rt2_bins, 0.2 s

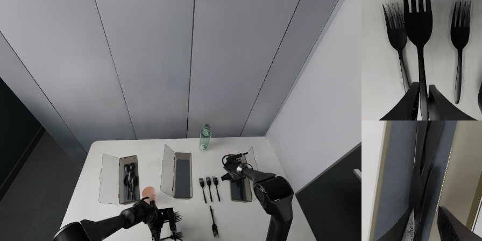R 352 -311 51, 13 -41 -90, 5 -91 42, 24. L 146 119 66, 4 -17 -99, -98 -22 0, 7. Camera -62 36 976, 68 -4 -73, -5 -100 1

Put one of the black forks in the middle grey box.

0 128 128 128 128 128 128 189 128 128 128 128 128 128 255
